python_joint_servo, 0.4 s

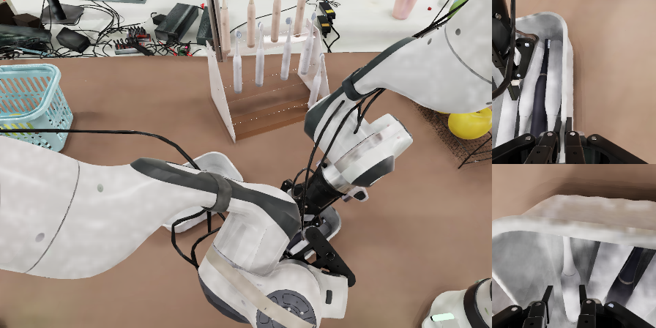R joints 29 14 15 -149 98 149 -1, 247 -165 43, -18 62 -76, -78 -57 -28, 31. L joints -86 44 -1 -95 49 143 -67, 122 -187 62, 47 -20 -86, -77 -57 -28, 8. Camera -111 -69 769, 59 -1 -80, -2 -100 0
right.servo_j([0.513, 0.238, 0.261, -2.609, 1.710, 2.598, -0.015])
right.gripper.move(0.031)
left.servo_j([-1.494, 0.767, -0.025, -1.656, 0.859, 2.490, -1.176])
left.gripper.move(0.008)

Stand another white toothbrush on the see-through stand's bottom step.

right.servo_j([0.525, 0.285, 0.263, -2.585, 1.704, 2.627, -0.034])
left.gripper.move(0.000)
